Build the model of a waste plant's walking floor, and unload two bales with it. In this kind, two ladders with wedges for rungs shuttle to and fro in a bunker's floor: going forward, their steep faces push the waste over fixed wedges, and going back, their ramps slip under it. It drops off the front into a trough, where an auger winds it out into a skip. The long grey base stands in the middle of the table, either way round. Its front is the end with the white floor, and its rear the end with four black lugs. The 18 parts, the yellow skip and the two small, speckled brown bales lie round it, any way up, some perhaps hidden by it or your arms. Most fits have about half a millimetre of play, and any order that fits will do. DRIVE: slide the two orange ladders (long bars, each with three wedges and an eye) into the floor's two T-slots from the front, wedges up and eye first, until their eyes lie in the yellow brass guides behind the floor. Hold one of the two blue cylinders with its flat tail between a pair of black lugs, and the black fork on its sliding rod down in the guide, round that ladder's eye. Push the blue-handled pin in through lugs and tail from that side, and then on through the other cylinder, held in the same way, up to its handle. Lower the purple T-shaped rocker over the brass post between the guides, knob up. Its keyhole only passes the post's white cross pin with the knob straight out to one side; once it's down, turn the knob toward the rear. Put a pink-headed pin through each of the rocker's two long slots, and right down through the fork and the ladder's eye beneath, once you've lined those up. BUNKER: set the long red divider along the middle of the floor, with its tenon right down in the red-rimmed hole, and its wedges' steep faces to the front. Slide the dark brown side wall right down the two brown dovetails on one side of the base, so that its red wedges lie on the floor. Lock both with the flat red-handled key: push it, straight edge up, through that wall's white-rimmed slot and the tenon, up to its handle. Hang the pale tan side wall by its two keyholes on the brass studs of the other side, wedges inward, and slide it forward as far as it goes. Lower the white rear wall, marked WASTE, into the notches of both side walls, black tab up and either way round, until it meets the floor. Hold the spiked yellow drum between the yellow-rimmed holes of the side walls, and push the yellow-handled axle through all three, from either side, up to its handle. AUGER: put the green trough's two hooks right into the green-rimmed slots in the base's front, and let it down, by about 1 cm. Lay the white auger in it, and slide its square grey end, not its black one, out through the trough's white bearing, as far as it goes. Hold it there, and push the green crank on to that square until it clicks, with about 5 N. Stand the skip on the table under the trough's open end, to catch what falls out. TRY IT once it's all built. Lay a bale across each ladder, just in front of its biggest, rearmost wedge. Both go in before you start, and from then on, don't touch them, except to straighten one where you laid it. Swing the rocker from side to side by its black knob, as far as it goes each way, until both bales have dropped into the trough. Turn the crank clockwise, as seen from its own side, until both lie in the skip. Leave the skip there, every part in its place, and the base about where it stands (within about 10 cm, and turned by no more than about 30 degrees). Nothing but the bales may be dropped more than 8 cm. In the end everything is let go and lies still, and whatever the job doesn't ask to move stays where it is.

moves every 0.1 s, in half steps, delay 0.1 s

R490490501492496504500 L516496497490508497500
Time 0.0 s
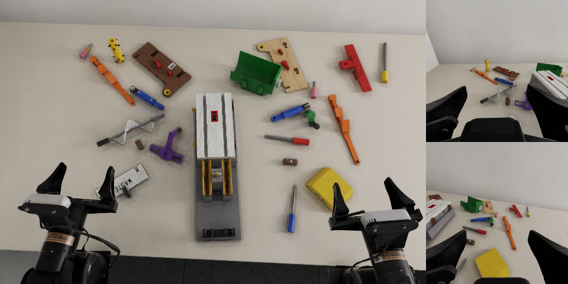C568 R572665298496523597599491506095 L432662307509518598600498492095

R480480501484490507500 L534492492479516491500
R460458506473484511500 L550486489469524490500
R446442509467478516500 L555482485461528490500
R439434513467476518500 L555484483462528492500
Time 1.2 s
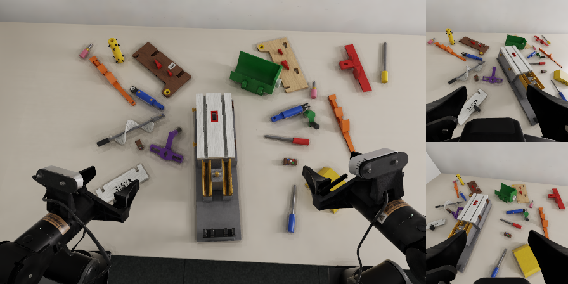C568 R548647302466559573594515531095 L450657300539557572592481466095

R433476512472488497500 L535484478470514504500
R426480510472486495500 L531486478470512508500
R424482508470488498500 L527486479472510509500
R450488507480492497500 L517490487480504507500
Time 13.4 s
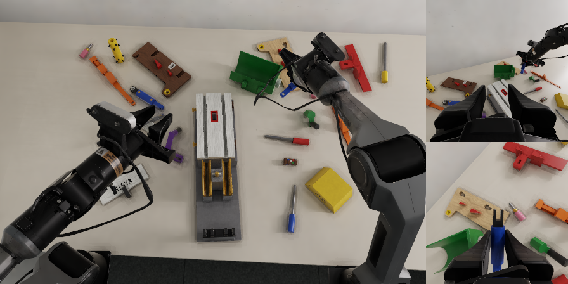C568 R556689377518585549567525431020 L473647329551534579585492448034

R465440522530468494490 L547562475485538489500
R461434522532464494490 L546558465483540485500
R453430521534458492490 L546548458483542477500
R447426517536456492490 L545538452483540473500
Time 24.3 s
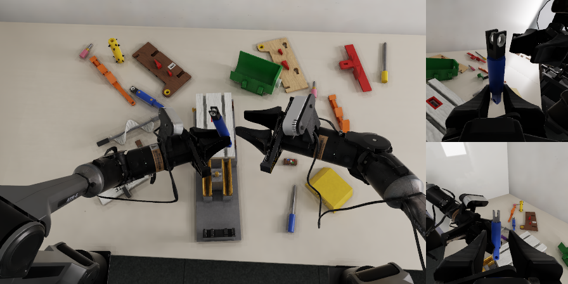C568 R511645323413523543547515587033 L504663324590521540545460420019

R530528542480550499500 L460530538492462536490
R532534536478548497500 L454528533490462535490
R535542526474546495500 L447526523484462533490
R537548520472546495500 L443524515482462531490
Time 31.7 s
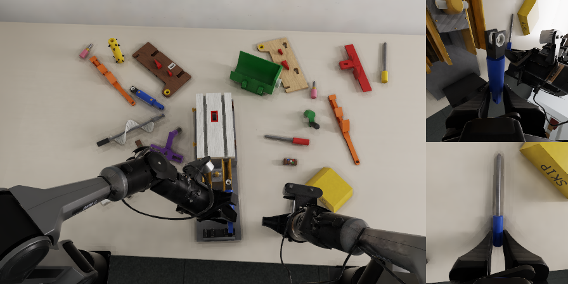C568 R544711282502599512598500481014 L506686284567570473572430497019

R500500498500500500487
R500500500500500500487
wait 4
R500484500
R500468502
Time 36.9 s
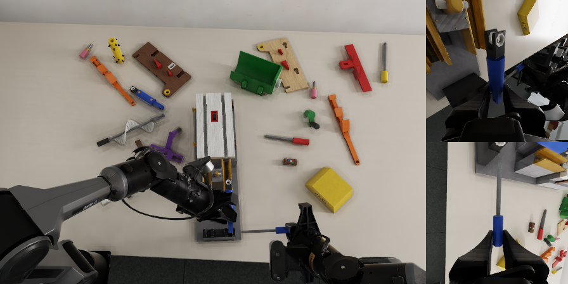C568 R540694279480585549496450586014 L506686284567570473572430497019

hold
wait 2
L500506498502500498490
L500510494
L500512494504500496490
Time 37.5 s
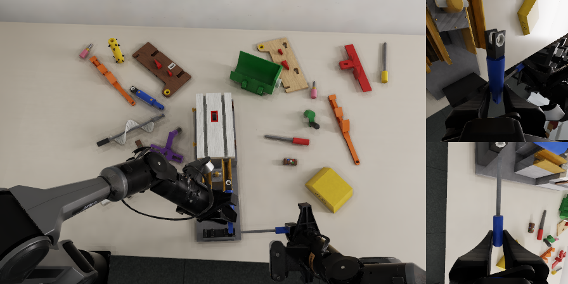C568 R540693279480585549496450586014 L506686283567569473571430497019

L502508500
L500506504
L500504506
L500506506
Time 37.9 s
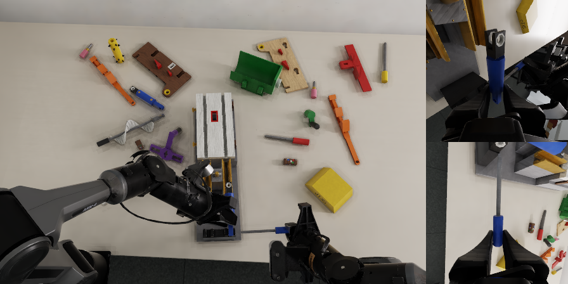C568 R540693279480585549496450586014 L507687282568568473570428496020

L500506504
L500504504
L498504502
hold
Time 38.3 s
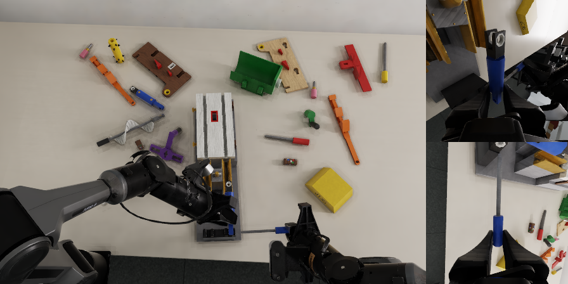C568 R540693279480585549496450586014 L507687283568568475570429495020

hold
L500506500
L500508500
L500512500
L500512500
L500510500
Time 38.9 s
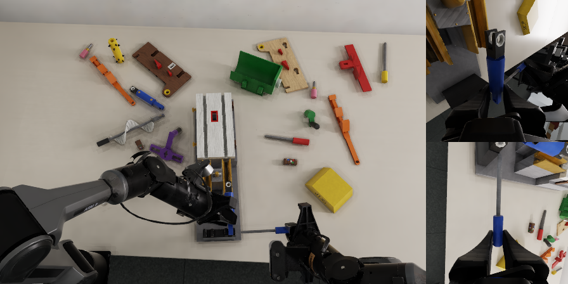C568 R540693279480585549496450586014 L506688283568569475570429495020

L498508500
L496508500
L496508500
L494510500
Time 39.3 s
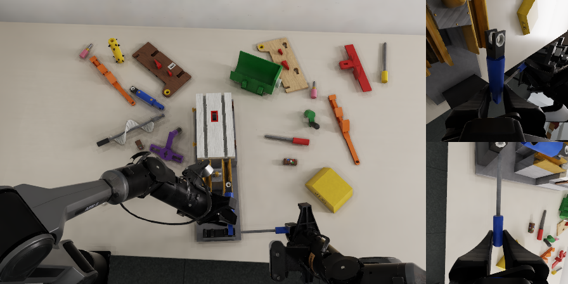C568 R540693279480585549496450586014 L506688283569568475569428495020

L494510500
L494512500
L494512498
L498514498
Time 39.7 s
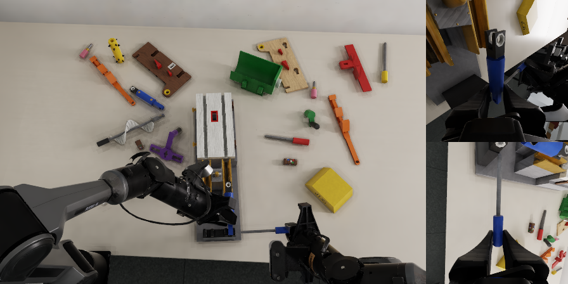C568 R540693279480585549496450586014 L506688283569568475569428495020

L500516498
L498514500
L498514500
L498514500
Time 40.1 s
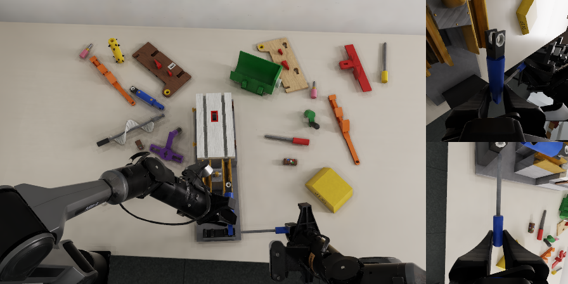C568 R540693279480585549496450586014 L506688283569567475569427494020

L498514500
L498514500
L498514500
L498514500
L498514500
L498514500
L498514500
L498514500
L498514500
L498514500
L498506500
L498498500500500502490
L500492500
L500484500500500500490
L502484500
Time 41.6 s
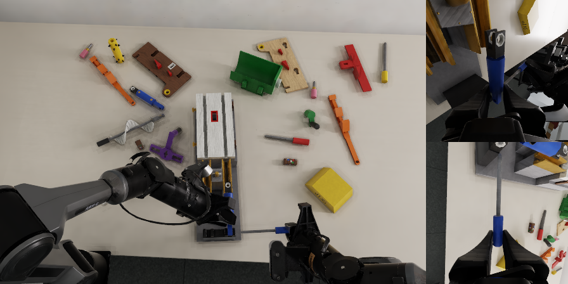C568 R540693279480585549496450586014 L506689283569568475569428496020

L502486502
L502488502
L504486502
L504486502
L504488502
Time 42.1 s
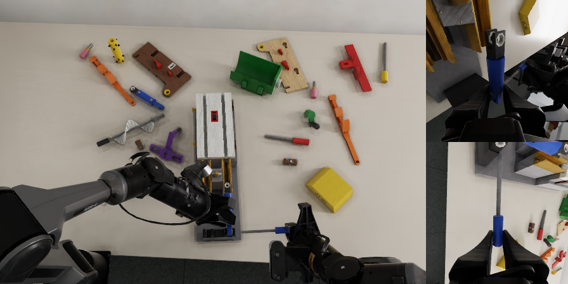C568 R540693279480585549496450586014 L506688283568568475570429496020

L504490502
L504492500
L502494500
hold
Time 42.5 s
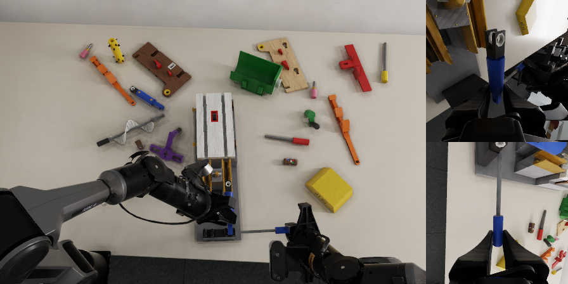C568 R540693279480585549496450586014 L506687283569568475569428495020

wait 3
L500504500
L498508500
L498512500500500502490
L498516500
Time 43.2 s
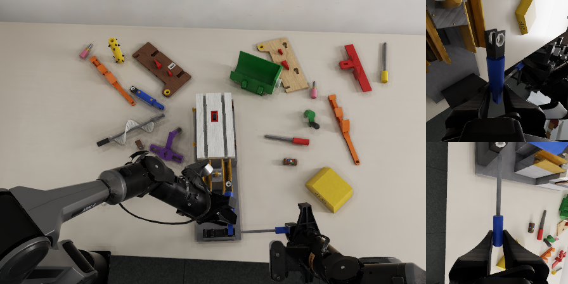C568 R540693279480585549496450586014 L506687283569568475569428494020

L498516498500498504490
L500518500
L498520500
L496520500
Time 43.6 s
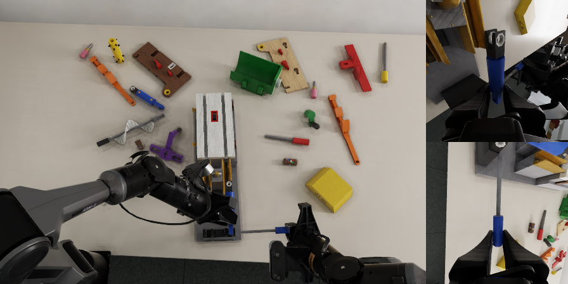C568 R540693279480585549496450586014 L507687283569568475569428494020

L494520498
L492520498
L490522499
L490522499
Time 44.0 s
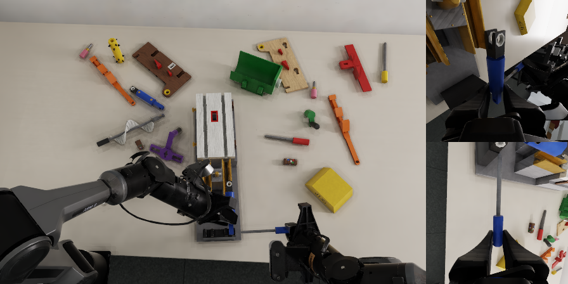C568 R540693279480585549496450586014 L507687283569568475569427494020

L494522500
L498524500498498504490
L498522500498496504490
L496520502
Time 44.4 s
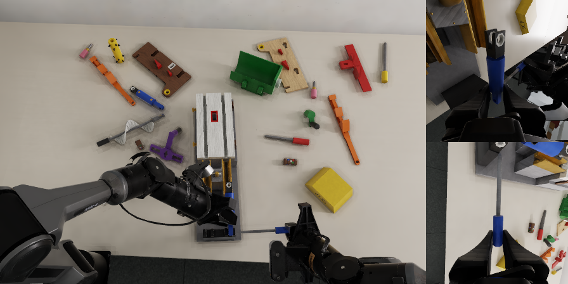C568 R540693279480585549496450586014 L507688283569568475569427494020

L494518500
L494518498
L494518498
L494518498
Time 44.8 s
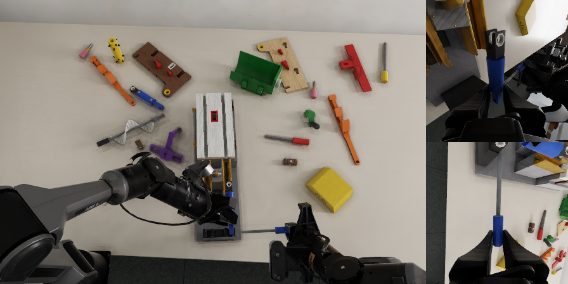C568 R540693279480585549496450586014 L507688283570567476568427495020

L494516498
L494516498
L494514498
L494514498
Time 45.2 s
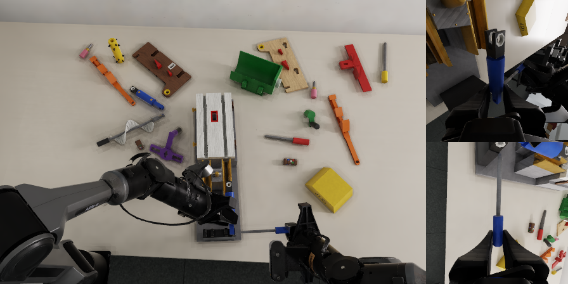C568 R540693279480585549496450586014 L507688283570567476568427496020

L494512498
L494512498
L494512498
L494510498
L494510498
L494512498
L494512498
L496510498
L496510498
L496510498
L494508498
L492508498
L492506496
L492504498
L492502498
L492502498
L494502498
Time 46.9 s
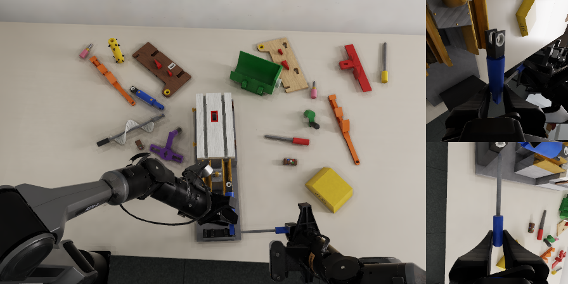C568 R540693279480585549496450586014 L507688283570567476568427497019

L496502498
L498502498
L500500498
L502500498
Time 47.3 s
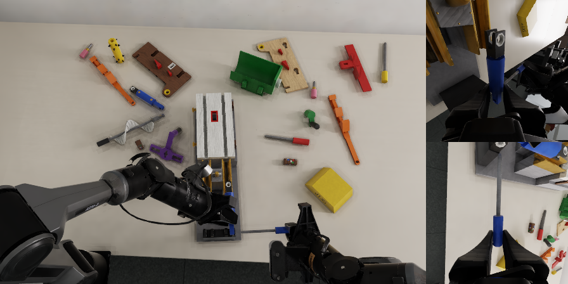C568 R540693279480585549496450586014 L507688283570567476569427498019

hold
L500500498
L498500498
L498502498
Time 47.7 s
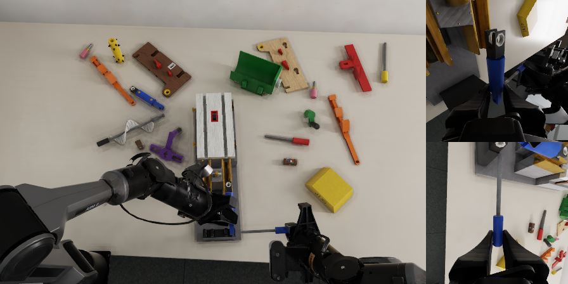C568 R540693279480585549496450586014 L507688283570567476569428498019

L496506498
L496508498
L498510498
L496510498
L496510498
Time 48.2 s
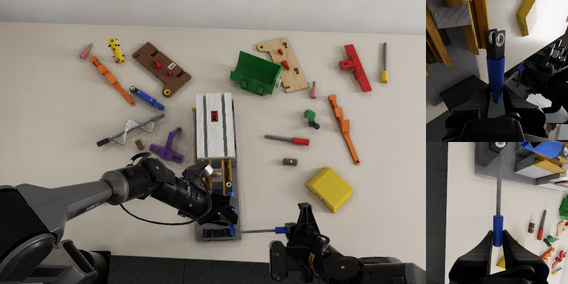C568 R540693279480585549496450586014 L507688283570567476569427497019

L496510498
L496510498
L496510498
L496510498
L496510498
L496510498
L496510498
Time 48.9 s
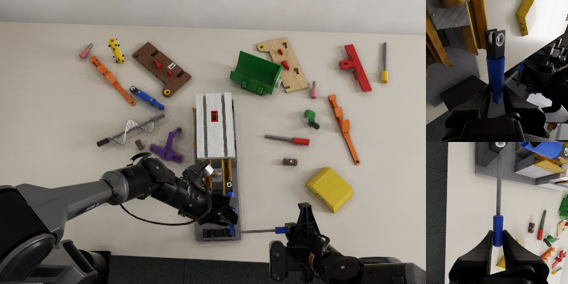C568 R540693279480585549496450586014 L507688283570567476568427496019

L496510498
L496508498
L496510498
L496510498
L498502498
L500492500
L502486500500500500490
L504478500500502496490
L504480500
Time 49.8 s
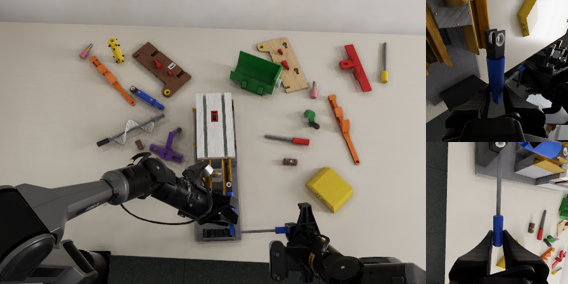C568 R540693279480585549496450586014 L507688283569568476569428497019

L504480500
L504480502
L504482502
L504482502
L504480502
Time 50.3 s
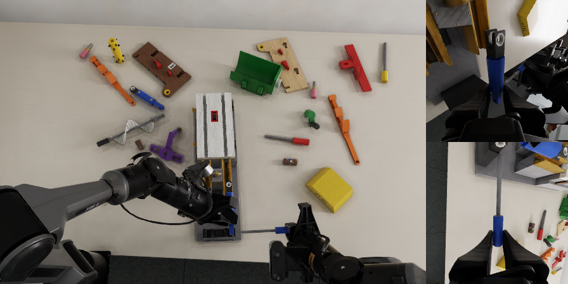C568 R540693279480585549496450586014 L507688283569568475569428497019

L504482502
L506484502
L506484502
L508484502
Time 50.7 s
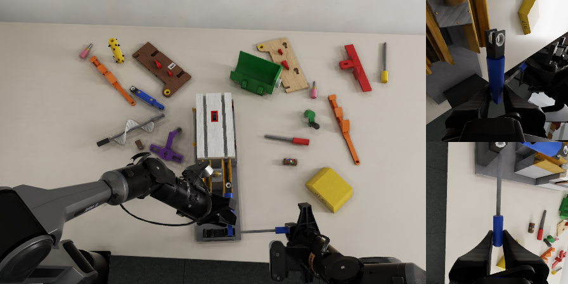C568 R540693279480585549496450586014 L506688283568569475570429494019

L508486502
L506490502
L504494502
L502496502
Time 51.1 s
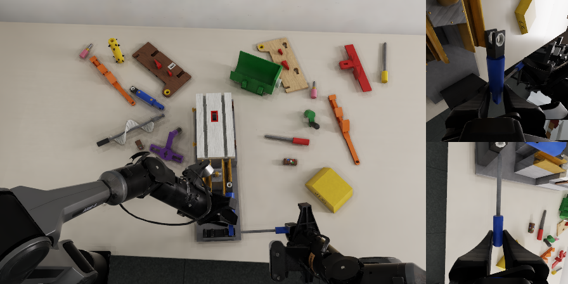C568 R540693279480585549496450586014 L507687283569568475569427495019

hold
hold
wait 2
L496506500502498504490
L492510500502498506490
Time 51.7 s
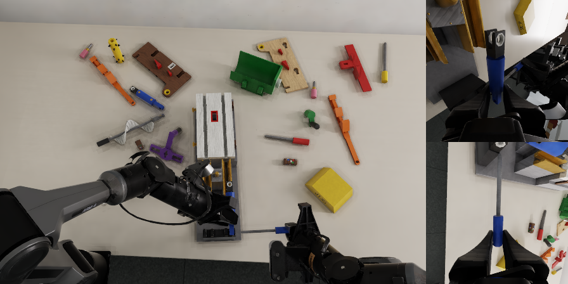C568 R540693279480585549496450586014 L507687283570567475568427495019

L492510502502498506490
L492512502502500506490
L492512500
L492510500
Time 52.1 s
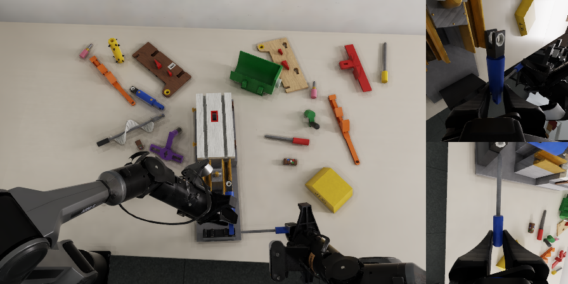C568 R540693279480585549496450586014 L507687283570568475569428496019

L494510502
L494510500
L494508500
L496506500
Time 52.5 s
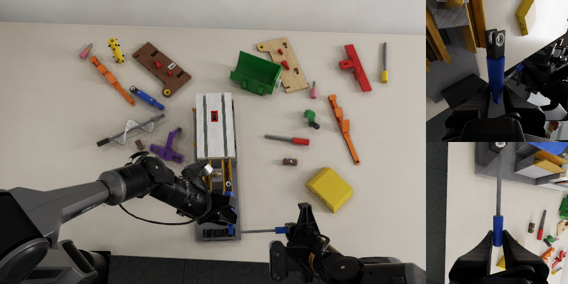C568 R540693279480585549496450586014 L506687283569568476570428496019

L498504500
L498504498
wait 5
L500502498
hold
hold
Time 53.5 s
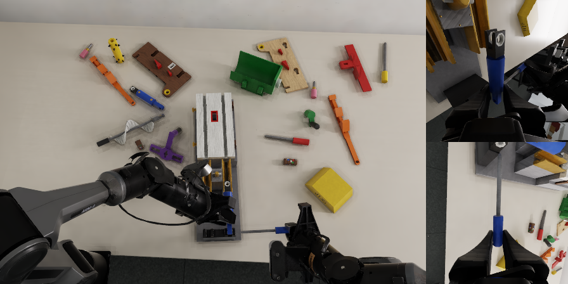C568 R540693279480585549496450586014 L506688283568569476570429495019

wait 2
L502504500
L502508500
L500510500
L498510498
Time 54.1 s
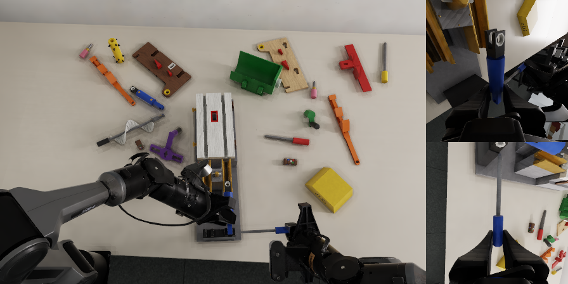C568 R540693279480585549496450586014 L506688283569569477570429495019

L498510498
L498510498
L498510498
L498512498
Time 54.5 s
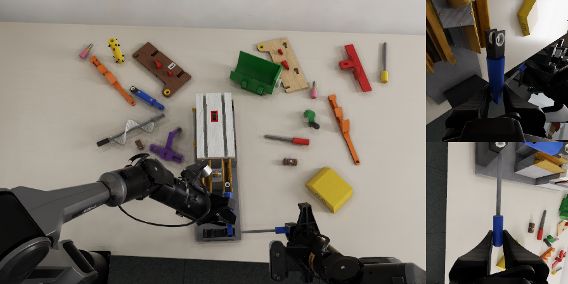C568 R540693279480585549496450586014 L506688283569569477569428495019

L500512500
L502514500
L500512498
L500508498
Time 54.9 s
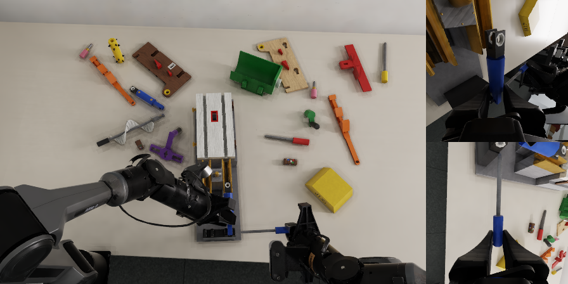C568 R540693279480585549496450586014 L506690283569569477570429495019

L500504500
L500504500
L500504500
L500504500
hold
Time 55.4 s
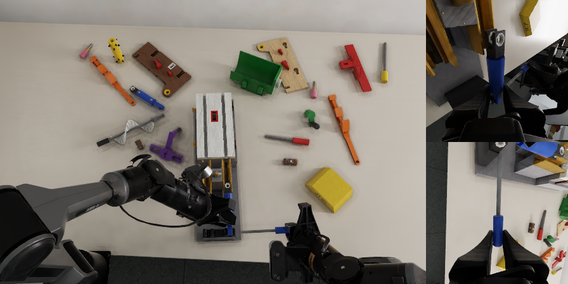C568 R540693279480585549496450586014 L506690283569569477570429495019

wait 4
L500502500498496500490
L498504500496492500490
L498504500494496500490
L500504500
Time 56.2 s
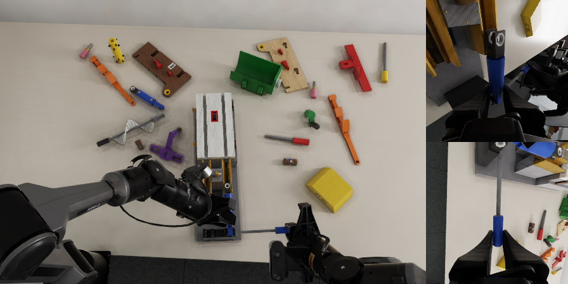C568 R540693279480585549496450586014 L506691283569569477570429496019

L500504498494504500490
L500504498494506500490
L502504500494506500490
L502500500494506500490
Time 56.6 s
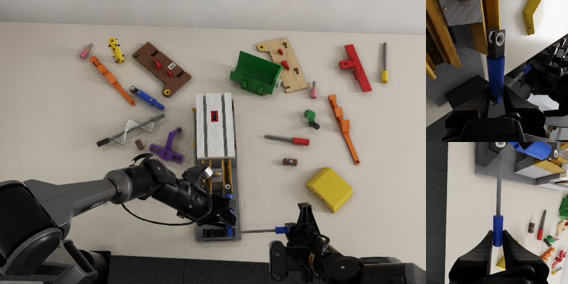C568 R540693279480585549496450586014 L506692283568569474570429497019

L500502500494502498490
L500502500494500498490
L500502502494498498490
L500502504
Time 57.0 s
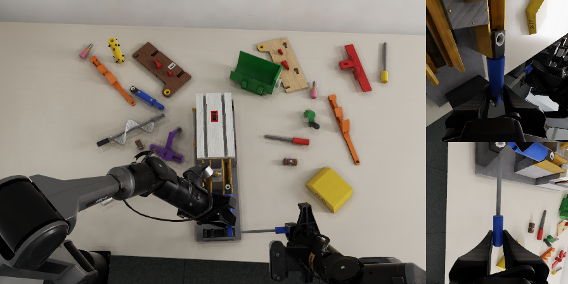C568 R540693279480585549496450586014 L506693283568568471571429499019

hold
hold
hold
hold
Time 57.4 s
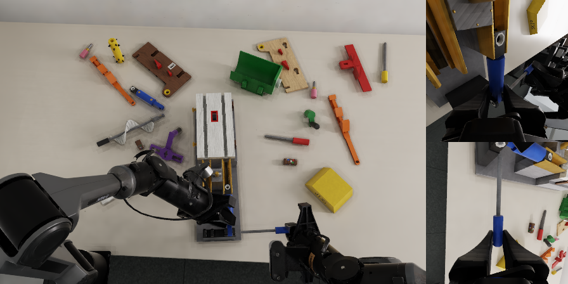C568 R540693279480585549496450586014 L506693283568568471571429500019

L500498504
L500498506
L501500510
L499500510
